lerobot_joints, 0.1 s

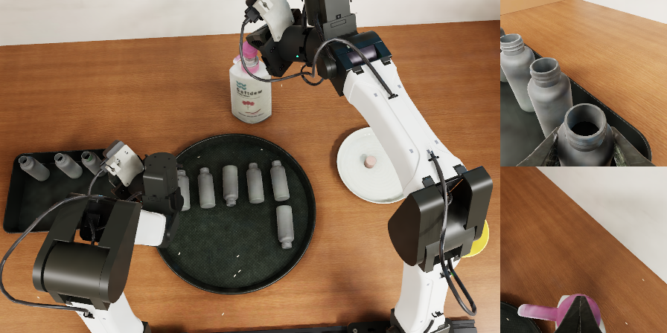R joints 18 118 113 -32 -29 -19, 517 1 277, 53 68 -51, 79 -62 0, 0. L joints -12 110 31 49 -57 -24, 381 308 67, 64 71 -28, 74 -67 -2, 30. Camera 24 20 891, 37 0 -93, -5 -100 -2
{"right_j1.pos": 18.0, "right_j2.pos": 118.0, "right_j3.pos": 113.2, "right_j4.pos": -32.0, "right_j5.pos": -29.0, "right_j6.pos": -19.5, "right_grip.pos": 0, "left_j1.pos": -12.4, "left_j2.pos": 110.0, "left_j3.pos": 31.0, "left_j4.pos": 48.7, "left_j5.pos": -57.1, "left_j6.pos": -24.4, "left_grip.pos": 32}

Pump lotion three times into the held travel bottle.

{"right_j1.pos": 18.0, "right_j2.pos": 118.0, "right_j3.pos": 113.2, "right_j4.pos": -32.0, "right_j5.pos": -29.0, "right_j6.pos": -19.5, "right_grip.pos": 0, "left_j1.pos": -12.4, "left_j2.pos": 109.9, "left_j3.pos": 30.8, "left_j4.pos": 48.5, "left_j5.pos": -57.6, "left_j6.pos": -24.4, "left_grip.pos": 0}
